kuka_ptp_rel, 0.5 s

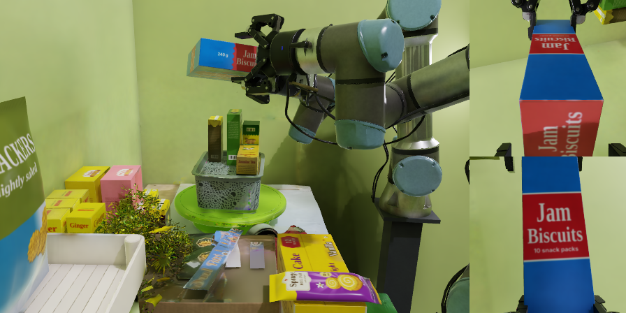R joints 79 -82 134 -251 -44 -246, 497 -72 435, 78 57 23, -8 -28 96, 51. L joints 53 -106 133 -202 -92 -78, 482 96 469, 78 -62 -10, 5 22 -97, 81. Camera 388 923 503, 11 -95 -28, -99 -12 1

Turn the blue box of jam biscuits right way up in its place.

R: PTP_REL {A1 0.02, A2 -0.05, A3 0.00, A4 0.00, A5 -0.03, A6 0.00}
R: GRIP(50.2)
L: PTP_REL {A1 0.06, A2 0.89, A3 -0.72, A4 0.11, A5 -0.10, A6 0.00}
L: GRIP(49.9)
